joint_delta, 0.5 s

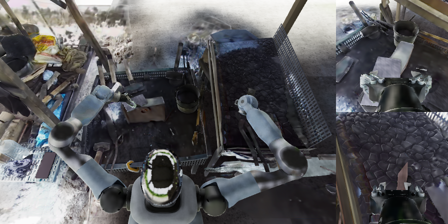R joints -98 -27 64 89 147 -31 48, 610 -519 795, 55 -28 -79, -44 -90 2, 59. L joints 121 43 -79 -72 -86 27 42, 661 205 756, 37 -55 -75, -80 -60 4, 103. Camera -143 -20 1816, 56 0 -83, 1 -100 0

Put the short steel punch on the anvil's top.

R558490485568497471481501 L448436524337353518314501
